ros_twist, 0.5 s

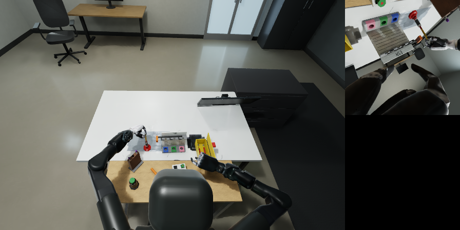R 405 -99 252, 70 58 -42, -35 79 50, 29, tips 5 97 177, 6 145 193, -8 97 125, -27 96 127, -46 98 126. L 608 221 177, -4 -70 -71, 100 -7 2, 9, tips 36 104 155, 39 139 164, 38 104 106, 57 107 99, 74 111 95. Camera -47 37 1144, 66 0 -75, 3 -100 3

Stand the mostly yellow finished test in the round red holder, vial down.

right_twist: {linear: {x: 0.000, y: 0.000, z: 0.000}, angular: {x: 0.00, y: 0.00, z: 0.00}}
right_gripper: {position: 0.035}
right_thumb: {thumb_x: 0.000, thumb_y: 0.000, thumb_z: 0.000}
right_index: {index_x: 0.000, index_y: 0.000, index_z: 0.000}
right_middle: {middle_x: 0.000, middle_y: 0.000, middle_z: 0.000}
right_ring: {ring_x: 0.000, ring_y: 0.000, ring_z: 0.000}
right_little: {little_x: 0.000, little_y: 0.000, little_z: 0.000}
left_twist: {linear: {x: -0.002, y: -0.004, z: -0.018}, angular: {x: 0.00, y: 0.00, z: 0.00}}
left_gripper: {position: 0.000}
left_thumb: {thumb_x: 0.000, thumb_y: 0.000, thumb_z: 0.000}
left_index: {index_x: 0.000, index_y: 0.000, index_z: 0.000}
left_middle: {middle_x: 0.000, middle_y: 0.000, middle_z: 0.000}
left_ring: {ring_x: 0.000, ring_y: 0.000, ring_z: 0.000}
left_little: {little_x: 0.000, little_y: 0.000, little_z: 0.000}
